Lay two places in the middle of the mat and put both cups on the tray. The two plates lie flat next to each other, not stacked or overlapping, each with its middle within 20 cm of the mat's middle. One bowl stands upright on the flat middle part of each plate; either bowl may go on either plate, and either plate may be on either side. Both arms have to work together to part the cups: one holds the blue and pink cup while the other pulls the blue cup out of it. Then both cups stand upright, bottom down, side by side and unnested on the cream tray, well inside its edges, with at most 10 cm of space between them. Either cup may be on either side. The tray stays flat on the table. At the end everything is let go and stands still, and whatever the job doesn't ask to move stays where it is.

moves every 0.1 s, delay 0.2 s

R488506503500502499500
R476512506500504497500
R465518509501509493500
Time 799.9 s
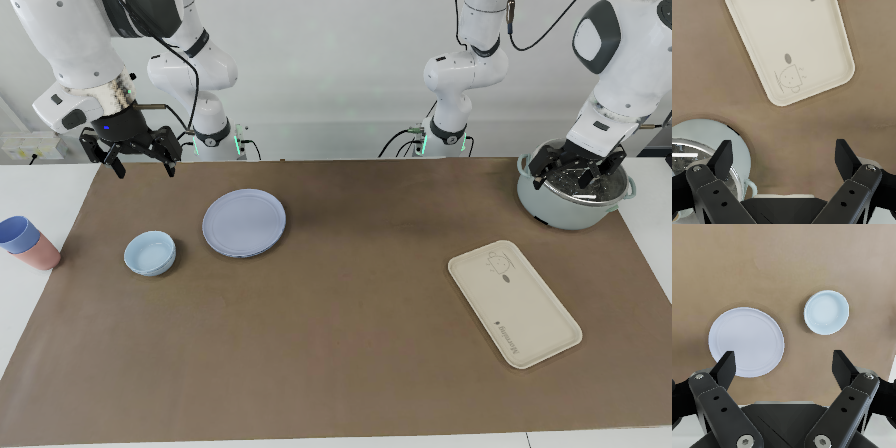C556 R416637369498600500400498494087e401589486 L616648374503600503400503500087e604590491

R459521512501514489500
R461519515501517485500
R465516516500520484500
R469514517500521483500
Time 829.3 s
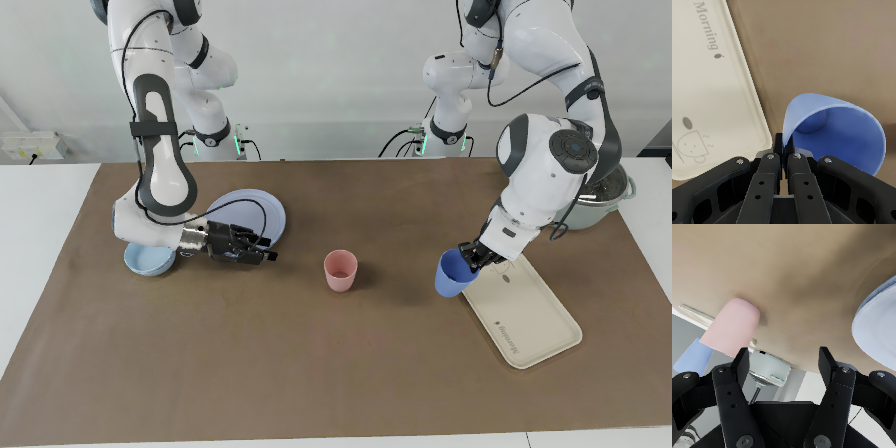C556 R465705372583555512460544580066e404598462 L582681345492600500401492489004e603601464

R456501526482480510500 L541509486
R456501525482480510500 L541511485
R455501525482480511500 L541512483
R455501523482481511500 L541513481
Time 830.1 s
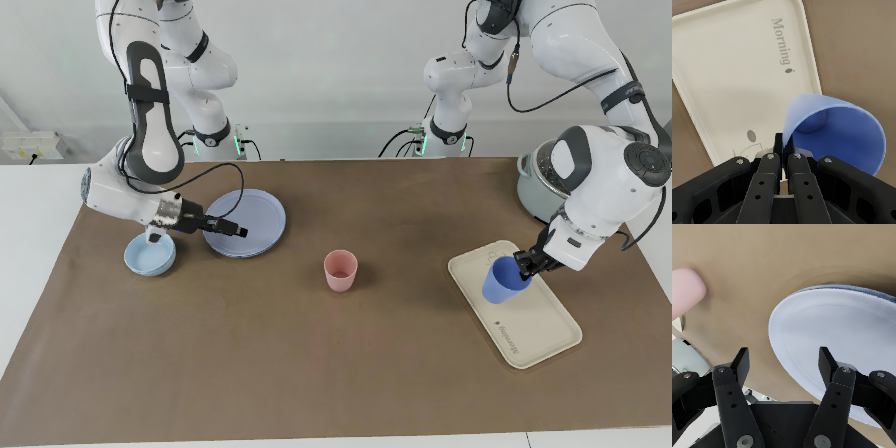C556 R442705384566573515428557538066e400592476 L610685343492600500401492488004e609603462

R453501523481482512500 L540517475
R454501522481482512500 L538522476
R465500517487487509500 L525518479
R467500516489489508500 L516522480
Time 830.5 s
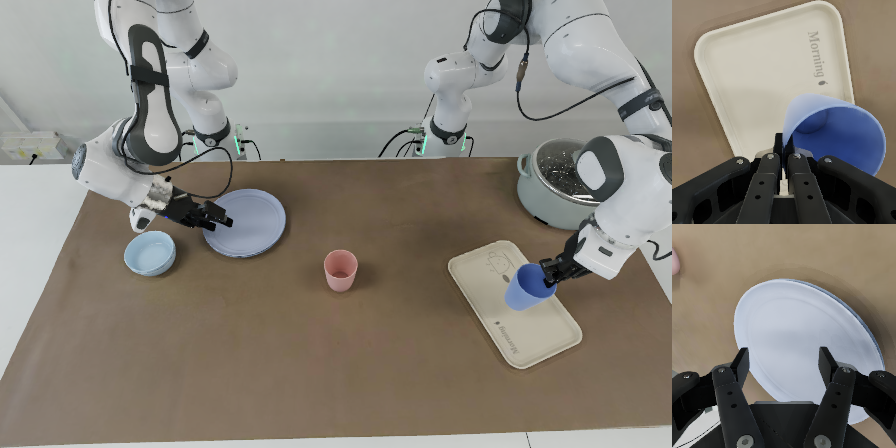C556 R430705390557582510418555513066e399589485 L623689340492600500401492488004e613606459

R468502514491490508500 L509523482
R468503513491490508500 L506524483
R472503510493492506500 L505520485
R476504509495495505500 L504517486
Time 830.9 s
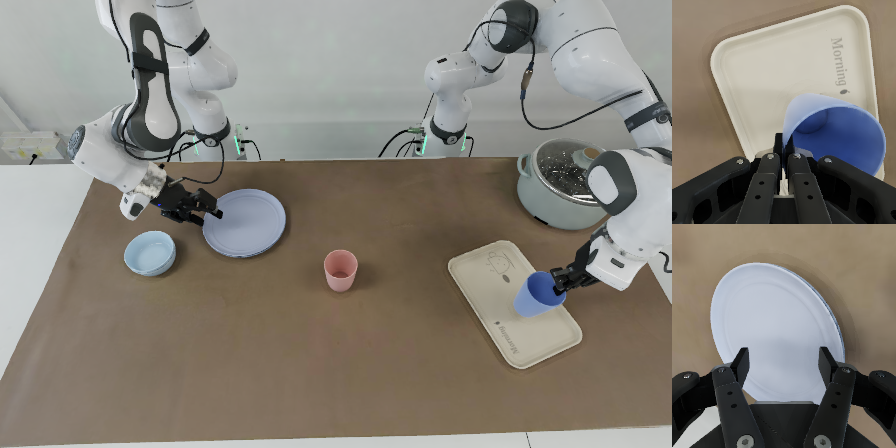C556 R423706394551585507414552499066e398588492 L628694338492600500401492488004e615609456

R479505507497497505500 L503513488
R481506506498497505500 L502511489
R482506506499498504500 L501510489
R482505505499498504500 L501510490
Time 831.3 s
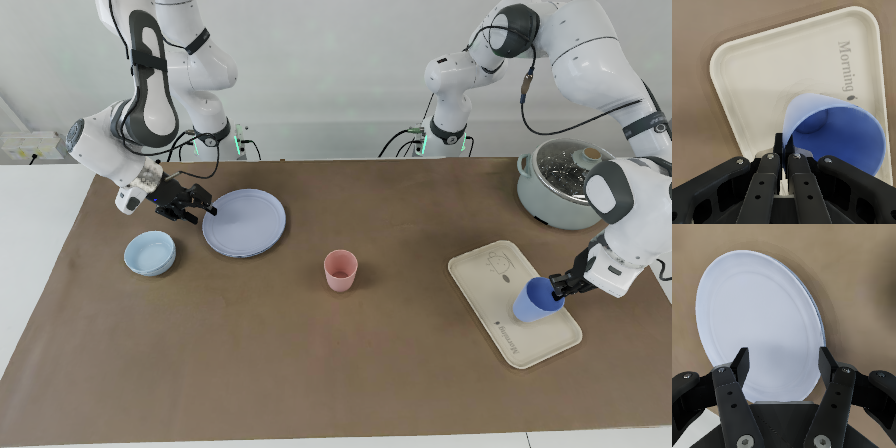C556 R419708397550587505414550494066e397588495 L629698337492600500401492488004e616610455

R482505505499498504500 L500510490
R482504504499498504500 L500511490
R484503503499498504500 L500510491
R486501502499498504500 L500509491
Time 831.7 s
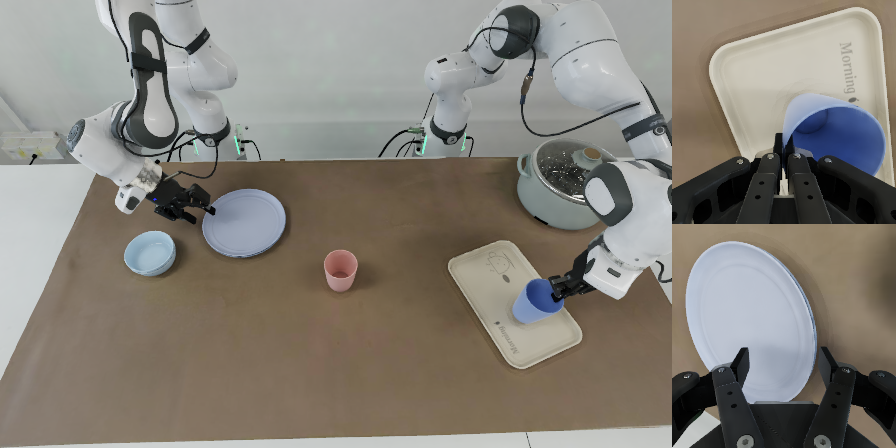C556 R418710398550587505414550493066e397588495 L629699337491600500401492488004e616611454

R487499501499499503500 L500507491
R488498500499499503500 L500507492
R488498500499499503500 L500506492
R489498499499499503500 L500506492
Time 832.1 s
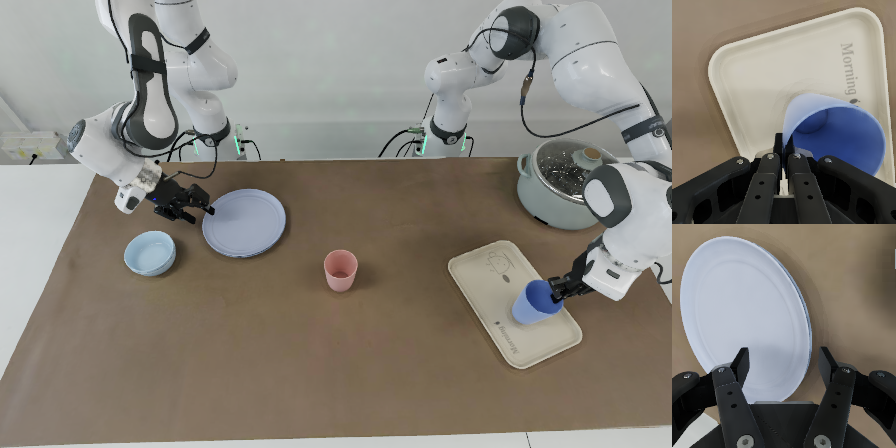C556 R417710399549587505413550492066e397588495 L629700337491600500401491488004e616611454

R491498499500499503500 L500506492
R494498499 L500504492
R497499499 L500501493
L500499494
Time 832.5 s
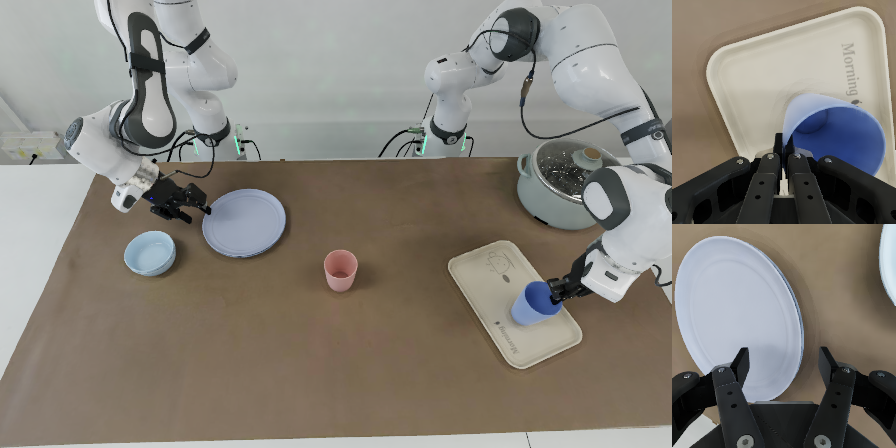C556 R414710399547588504412547491066e397587496 L629702336491600500401491490004e616612453

L499498497
hold
L500499502
L501499504
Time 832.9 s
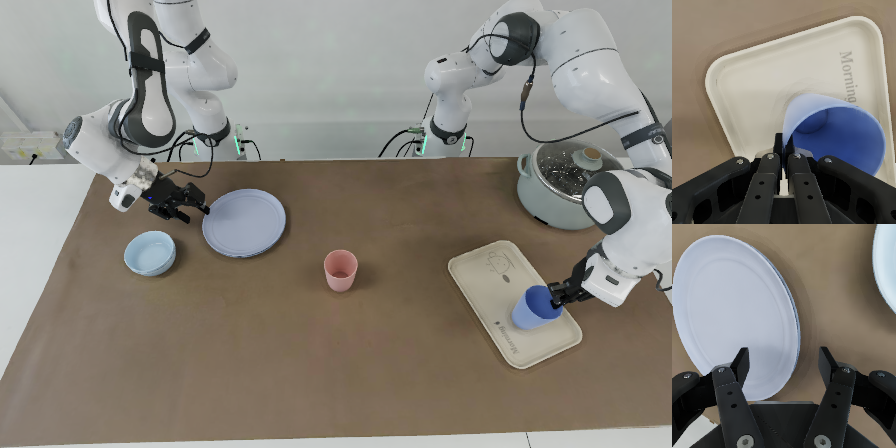C556 R414710399547588504412547491066e397587496 L628702334491600499401491490005e616613452

L501499504
L501499503
L501499502
L500499502
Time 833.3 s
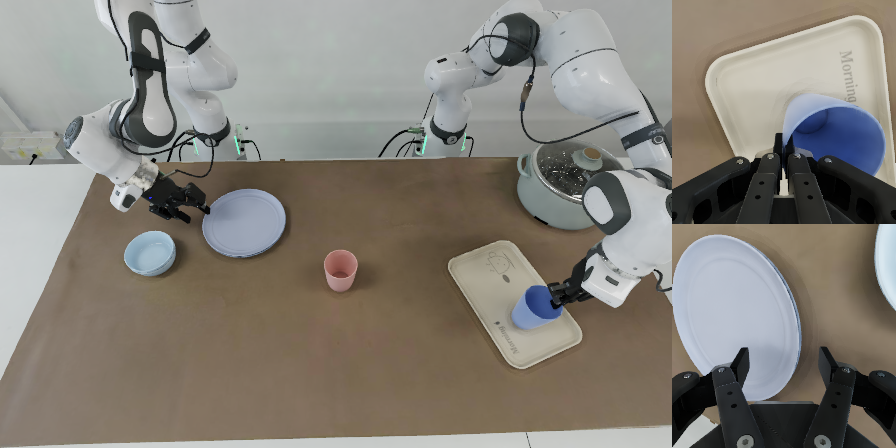C556 R414710399547588505412547491066e397587496 L629702334491600500401491490005e616613452

hold
hold
hold
hold
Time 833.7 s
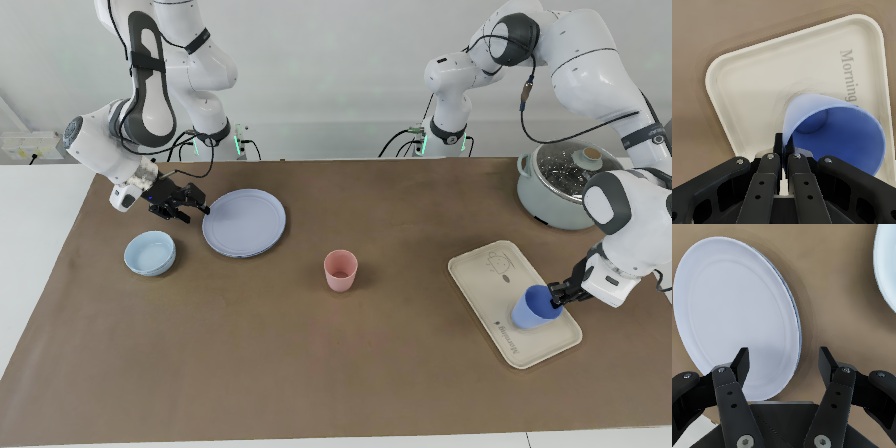C556 R414709399547588505412547491066e397587496 L629701334491600500401491490005e616613452

hold
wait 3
L500498501500500500523
L500498501500500500523
L501496501500500500523
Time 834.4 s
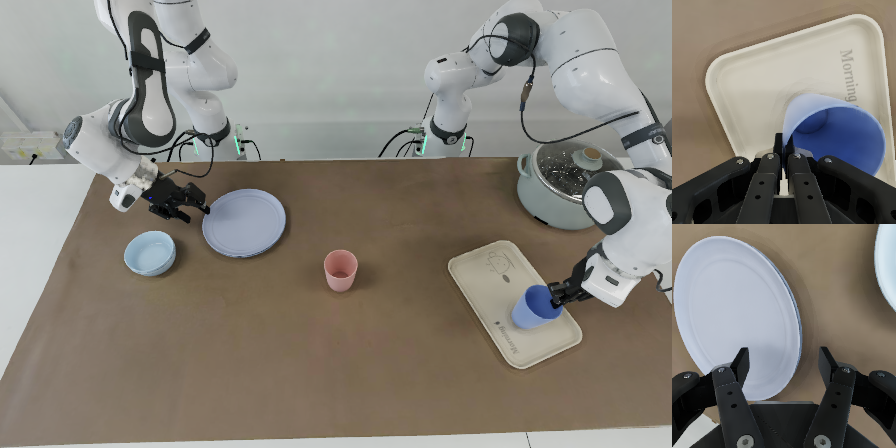C556 R414709399547588505412547491066e397587496 L629701334491600500401491490005e616613452

L501495501500500500511
L502483501
L503471501
L495464502500500500508
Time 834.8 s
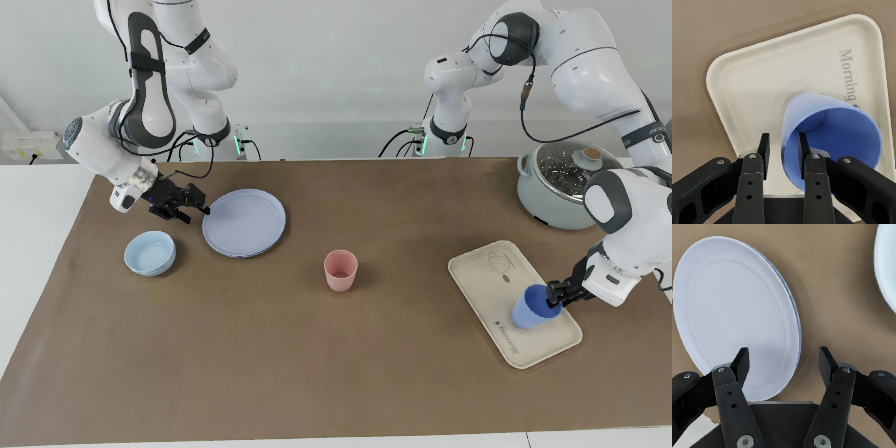C556 R414710399547588505412547492066e397588496 L629700335491600500401491490028e616612452

L487462503499500500508
L474472506499499500507
L463482508
L455492510
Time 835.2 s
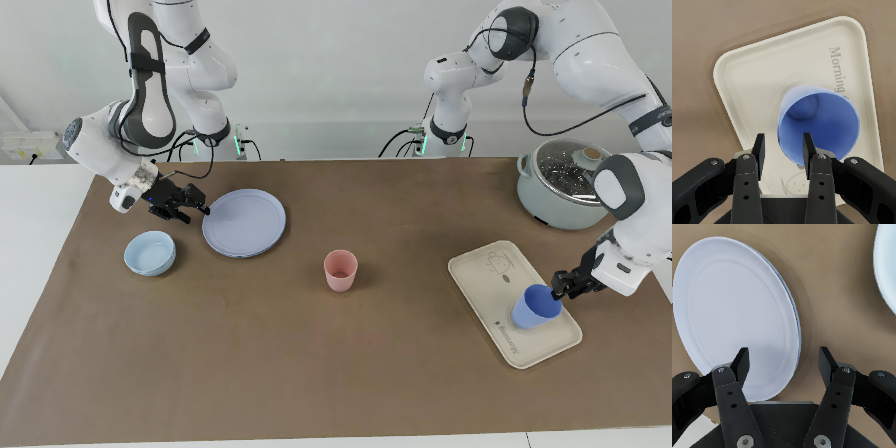C556 R414710399547588505412547492066e397588496 L627689336492600499401492491036e615610454

L452499513
L453503515
L454504515
L456504514
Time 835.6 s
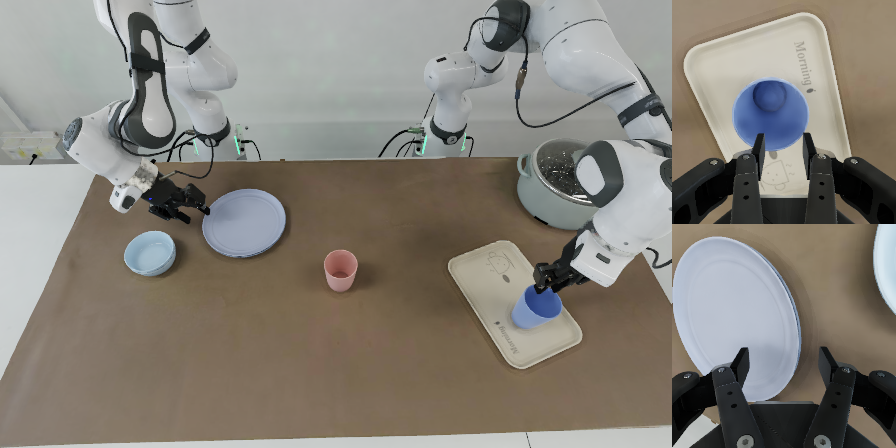C556 R414710399547588505412547492066e397588496 L613686337491600500401491491036e611607457

L456504514
L456503514
L456503514
L456503513
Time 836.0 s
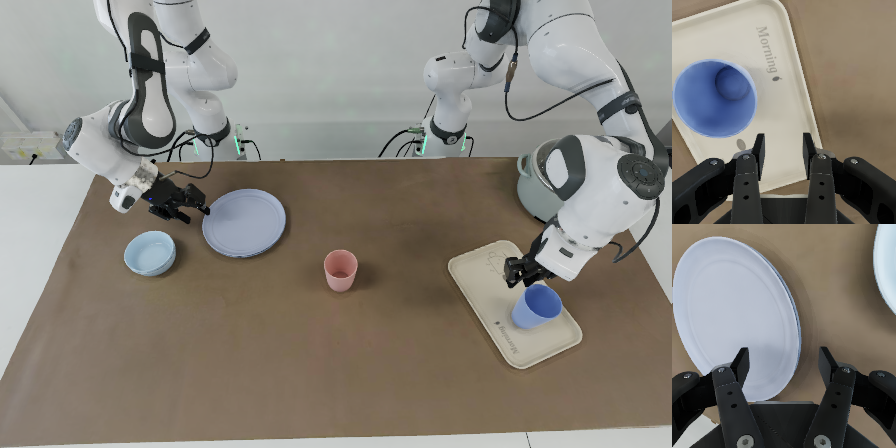C556 R414710399547588505412547492066e397588496 L599686340491600501401491491036e607605460

L456503513
L457504513
L457504513
L457504512
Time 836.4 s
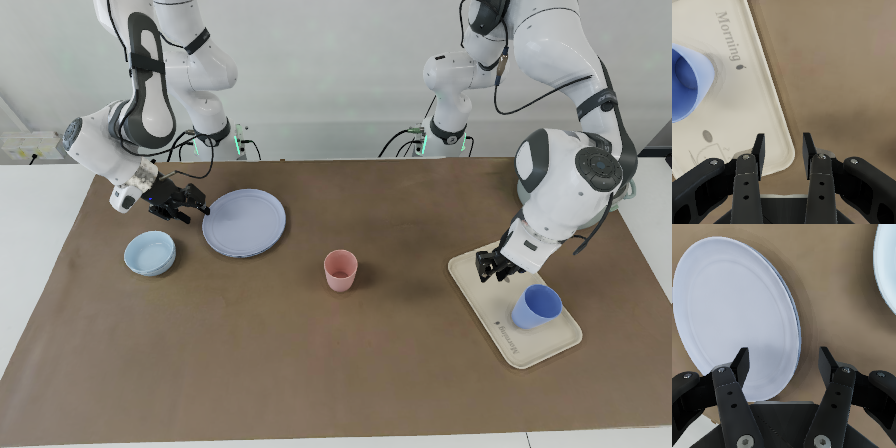C556 R414710399547588505412547492066e397588496 L585686344491600501401491490036e603603462

L457503512
L458503512
L458503511
L458503511
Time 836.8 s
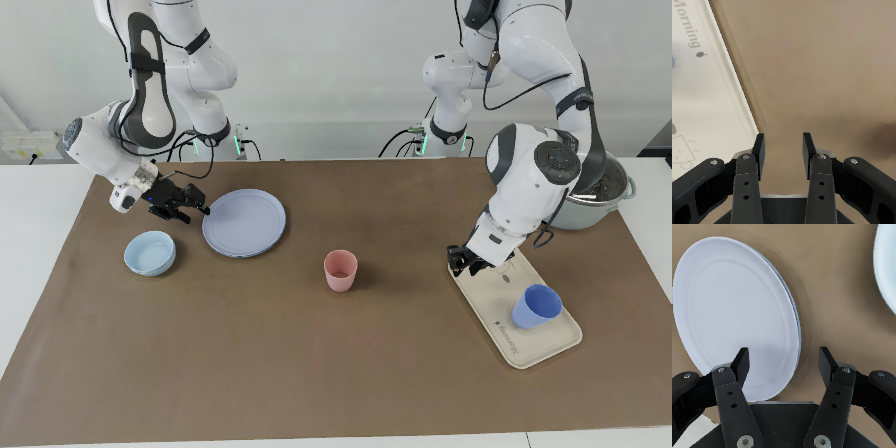C556 R414710399547588505412547492066e397588496 L571686347491600501401491490036e600602463

L458503511
L458504511
L458504511
L458504510
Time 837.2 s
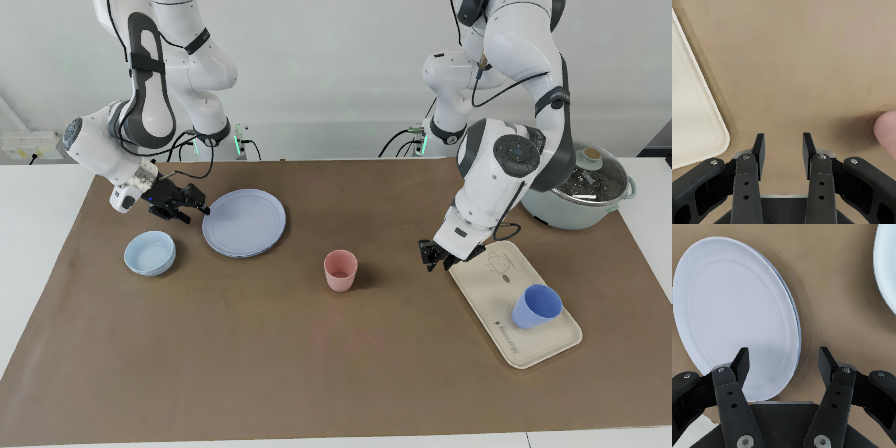C556 R414710399547588505412547492066e397588496 L557685350491600501401491490036e597602464

L458504509
L458504508
L457504507
L456505506
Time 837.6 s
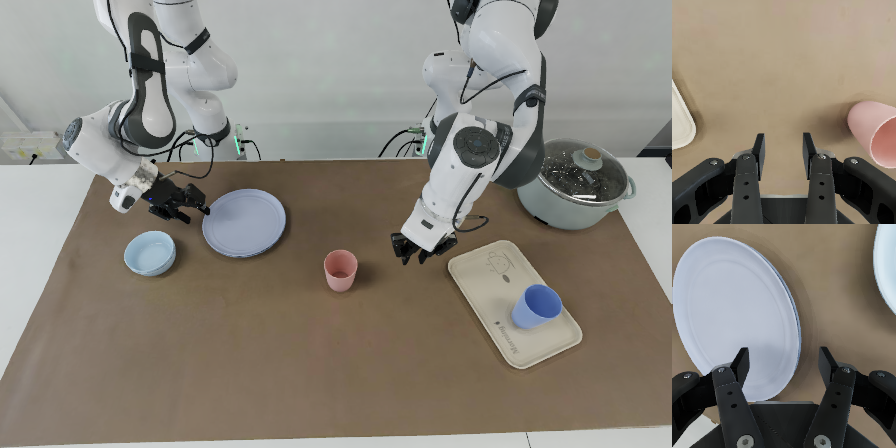C556 R414710399547588505412547492066e397588496 L544685354491600501401491490036e593602465

L456506504
L468507499
L470509497
L472510494
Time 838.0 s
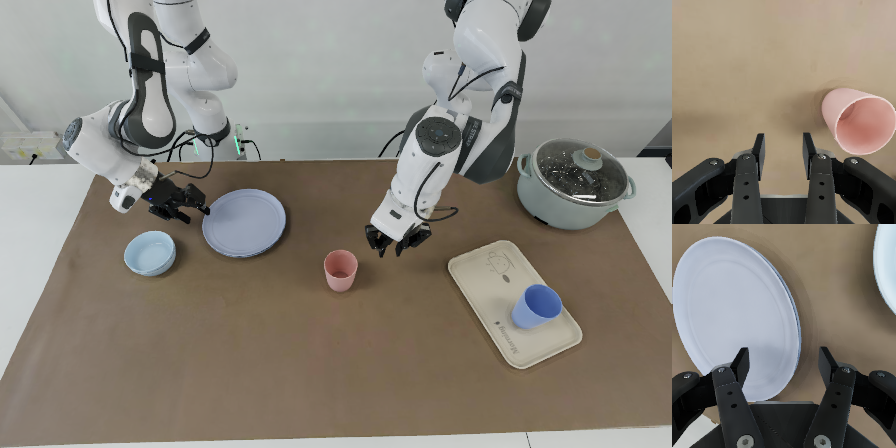C556 R414710399547588505412547492066e397588496 L532685359492600501401492490036e590602465

L471511493
L475510492
L478512491
L481513490
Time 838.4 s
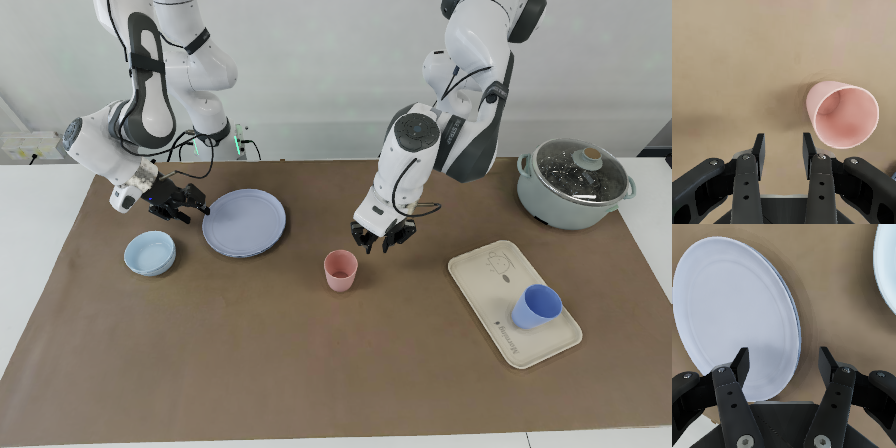C556 R414710399547588505412547492066e397588496 L526686360492600500401493490036e588603465

L483513490
L484513490
L484513491
L484512491
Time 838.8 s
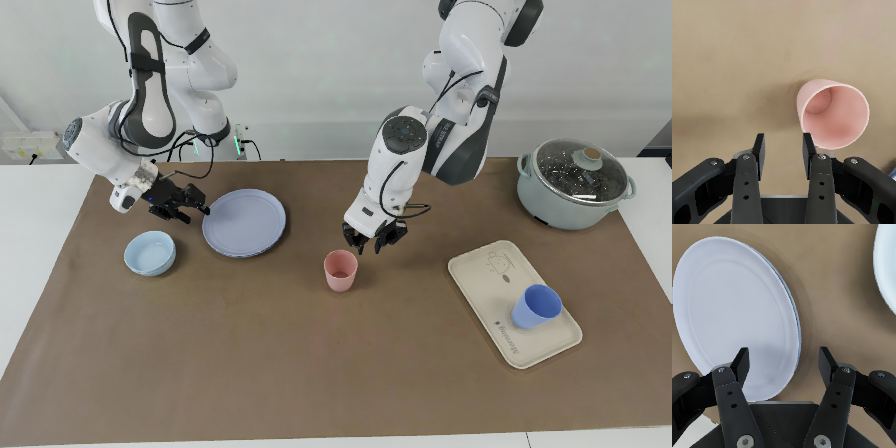C556 R414710399547588505412547492066e397588496 L522688361492600500401493490036e587603464

L484512491
L486511491
L488509490
L490508490
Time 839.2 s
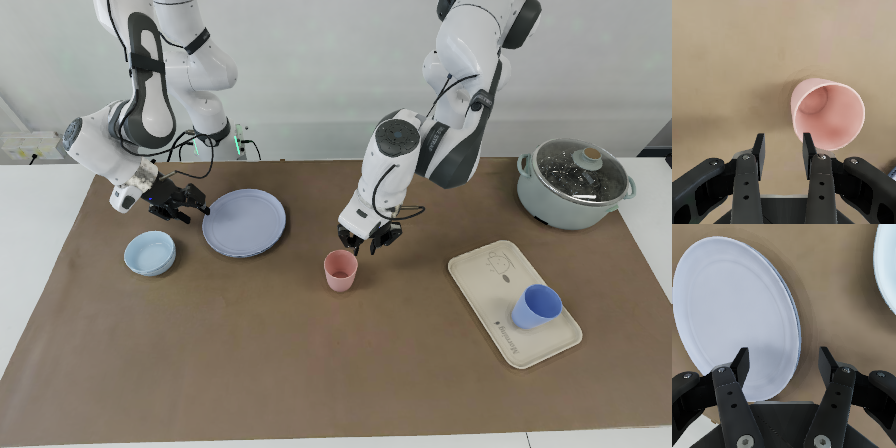C556 R414710399547588505412547491066e397588496 L520690361493600500401493490036e586604463

L491507489
L492506489
L492506490
L493506491
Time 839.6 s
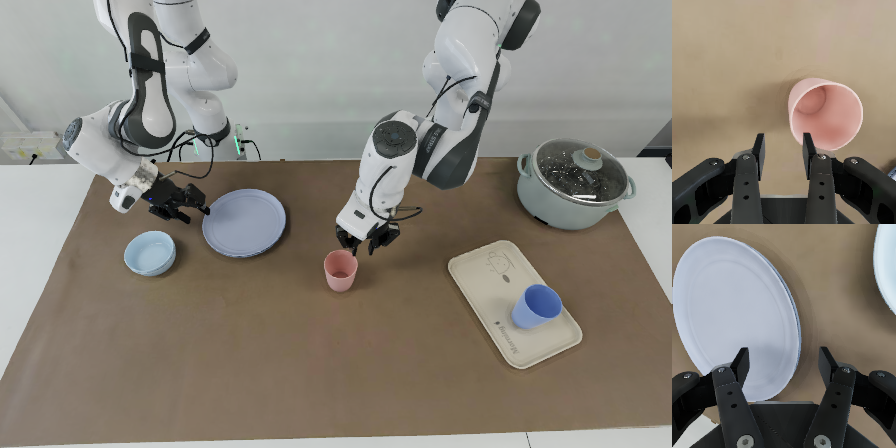C556 R414710399547588505412547491066e397588496 L519690361492600500401493490036e586605462

L495505494
L497503496
hold
L500498501
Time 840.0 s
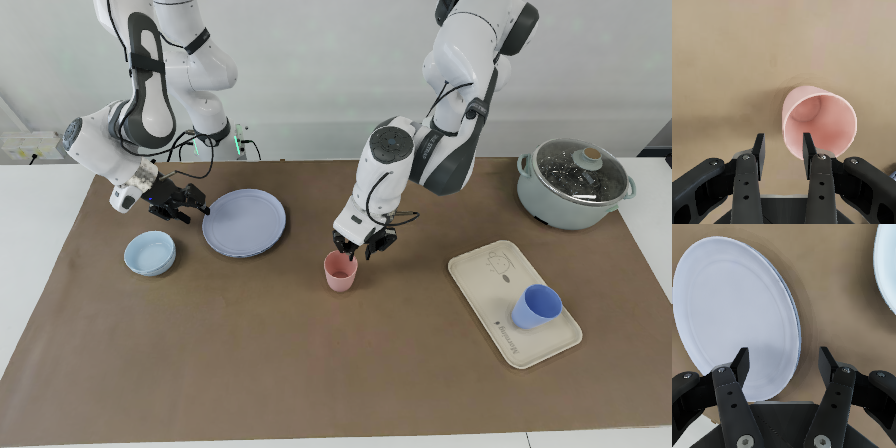C556 R414710399547588505412547491066e397588496 L518692358492600499401492490036e585606461

L501497502
L501498502
L502498503
L502499503
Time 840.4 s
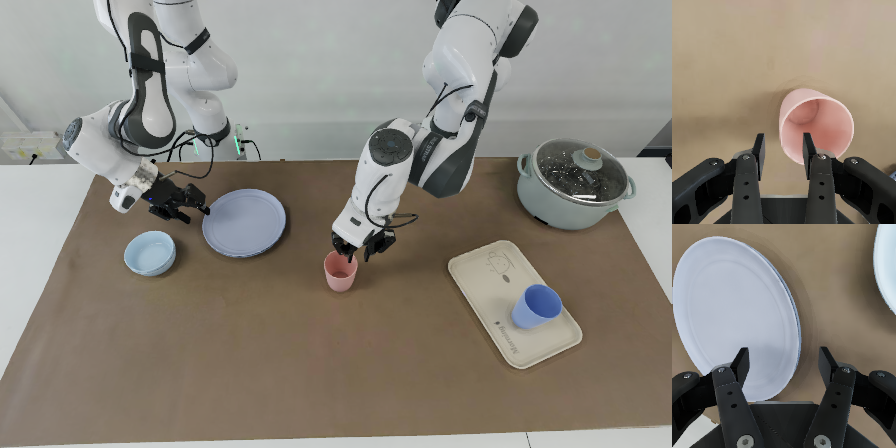C556 R414710399547588505412547491066e397588496 L517692358491600499401491490036e585607460

L502499503
L502499503
L502499503
L502499503
L502499503
L502499503
L502499503
L502499503
L502500503
L502501503
L502501502
L502501501
hold
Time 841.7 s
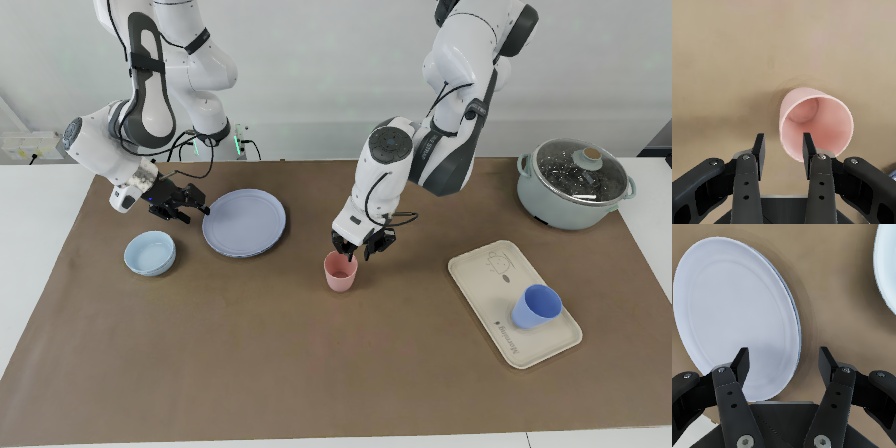C556 R414710399547588505412547491066e397588496 L517692358492600499401492490036e585606461

hold
R501503501
R501506501
R501507501
R500509500
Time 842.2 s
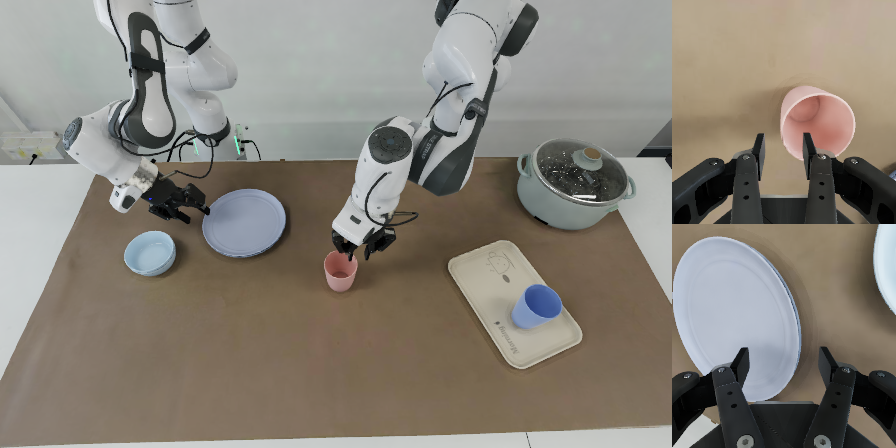C556 R414710399547588505412547492066e397588496 L518692359492600499401492490036e585606461

R500511498
R500511497
R501513496
R501514495
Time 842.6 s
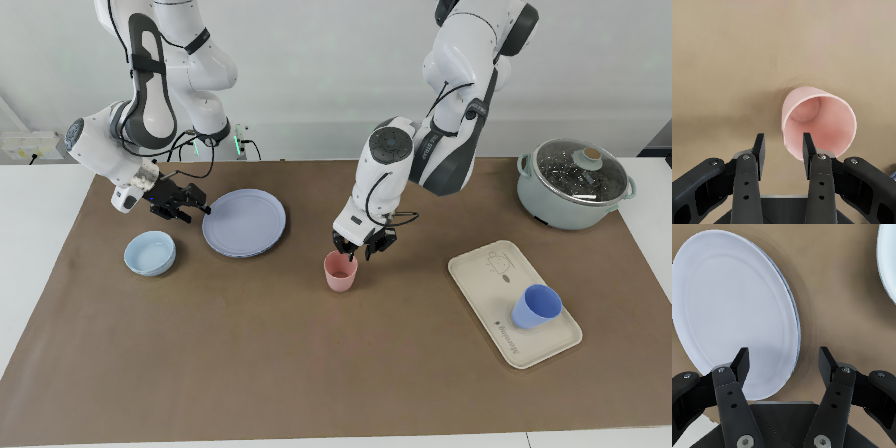C556 R414711400546588506412547491066e397588496 L518692358492600499401492489036e585606461

R501514494
R502516493
R503517493
R503517492
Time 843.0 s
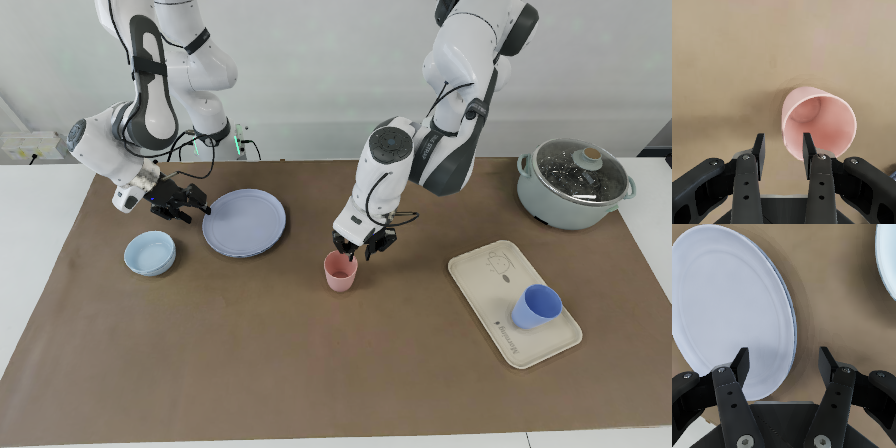C556 R413713401546589506412546491066e397588495 L518692358492600499401492489036e585606461

R503518492
R503518492
R504517492
R504518492
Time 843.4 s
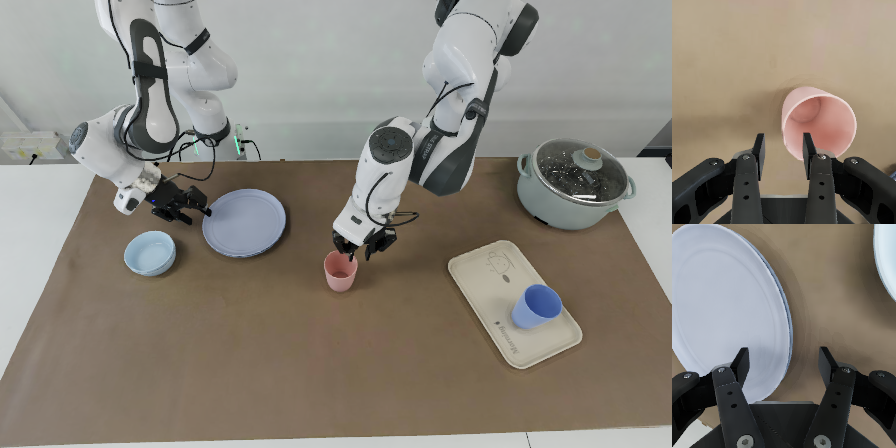C556 R413715401546589505412546491066e397588494 L518692358492600499401492489036e585606461

R504518492
R504517492
R504518493
R503518493
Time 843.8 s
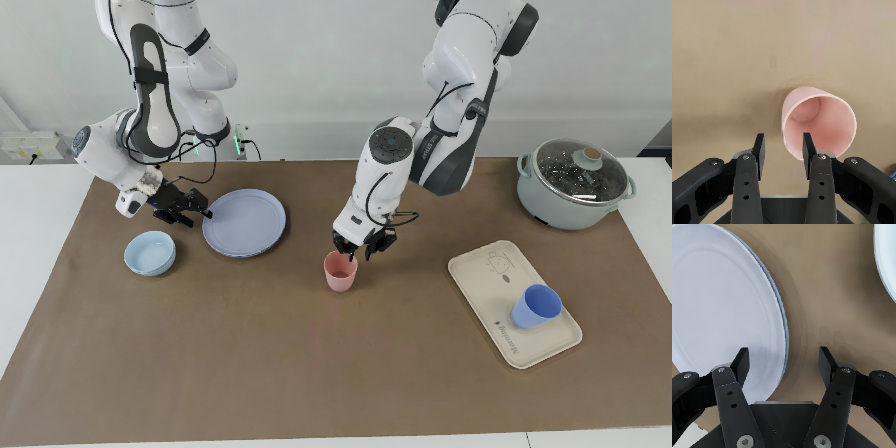C556 R413718401546589506412547491066e397588492 L518692358492600499401492489036e585606461

R503517493
R503515493
R504512492
R504510492
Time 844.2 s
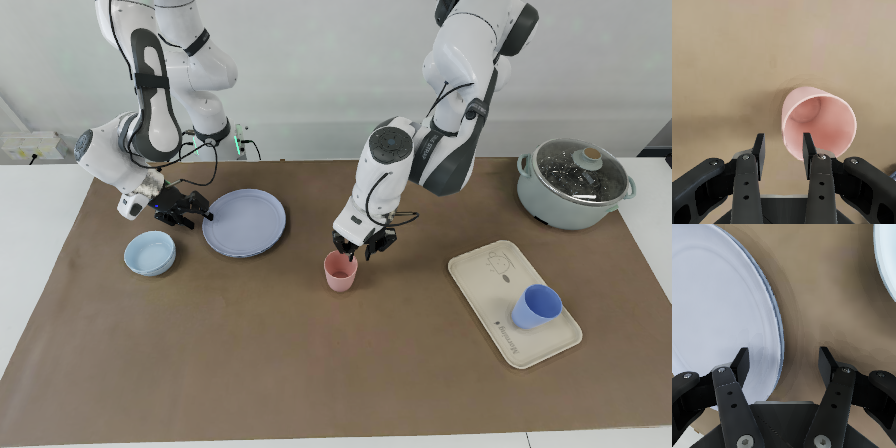C556 R413720401546588506412547491066e397588490 L518692358492600499401492489036e585606461

R504509492
R504509492
R503509492
R503509494
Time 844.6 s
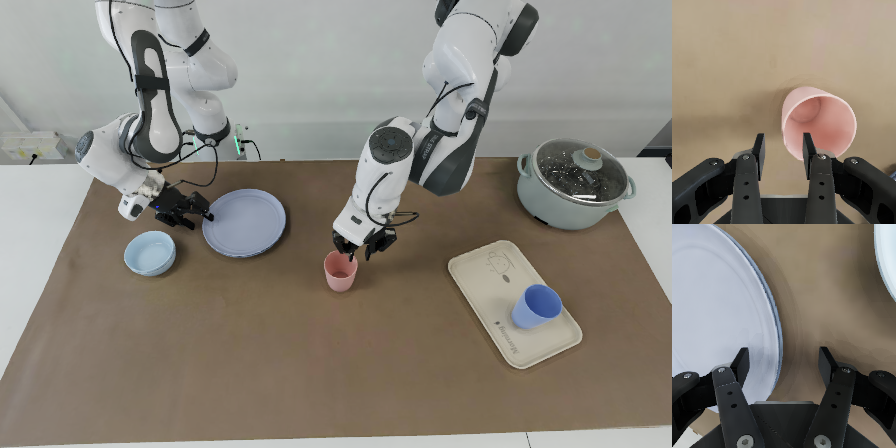C556 R414720400546588505412547491066e397588490 L518692358492600499401492489036e585606461

R502509495
R500500500
hold
hold
